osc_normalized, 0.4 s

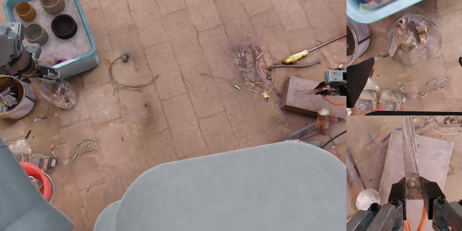R 325 -521 125, 6 33 -94, 99 -15 1, 19. L 495 394 195, 0 0 -100, -17 -99 0, 100. Camera 98 35 1189, 21 -4 -98, -17 -98 0

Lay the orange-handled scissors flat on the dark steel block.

[-0.029, -0.111, -0.144, -0.001, 0.002, 0.045, 1.00, 0.000, 0.000, 0.000, 0.000, 0.000, 0.000, -1.00]
